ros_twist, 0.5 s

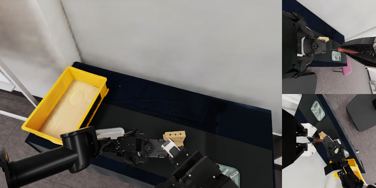R 437 -17 298, 44 20 -88, 40 83 39, 21. L 445 70 192, 38 -63 -68, -93 -29 -24, 76. Camera 179 20 1058, 51 17 -84, 31 -95 0

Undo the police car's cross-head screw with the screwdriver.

right_twist: {linear: {x: 0.004, y: 0.017, z: -0.003}, angular: {x: -0.01, y: 0.01, z: -0.01}}
right_gripper: {position: 0.000}
left_twist: {linear: {x: 0.000, y: 0.000, z: 0.000}, angular: {x: 0.00, y: 0.00, z: 0.00}}
left_gripper: {position: 0.036}
